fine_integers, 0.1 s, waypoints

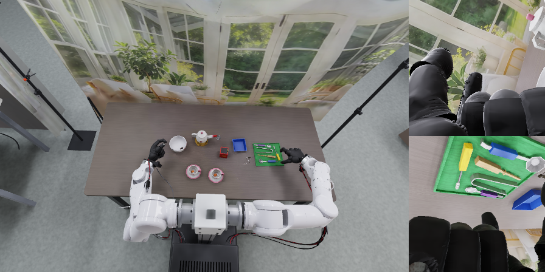R 437 -479 111, 0 72 -69, -100 3 3, 58, tips -7 -105 202, 1 -182 199, -3 -123 118, 10 -123 107, 24 -121 99. L 472 270 191, 47 -62 63, 77 -7 -64, 28, tips -23 121 197, -21 159 195, -28 122 116, -12 121 111, 6 120 103. Camera -155 36 1408, 49 -1 -87, 2 -100 2
43738,-47911,11088,-17103,17960,7606,5799,-722,-10539,20183,84,-18223,19861,-256,-12300,11849,998,-12337,10745,2356,-12051,9924,47232,27020,19060,-251,10246,-17442,2848,-2284,12103,19699,-2108,15908,19528,-2752,12239,11644,-1187,12063,11131,611,11960,10338

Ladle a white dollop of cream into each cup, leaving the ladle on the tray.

42991,-49947,13398,-17085,18009,7387,5998,-706,-10552,20181,97,-18206,19857,-256,-12300,11848,998,-12338,10745,2356,-12052,9924,47260,26950,19125,-275,10240,-17442,2996,-2129,12148,19678,-2009,15729,19444,-2752,12239,11644,-1187,12064,11131,615,11956,10344
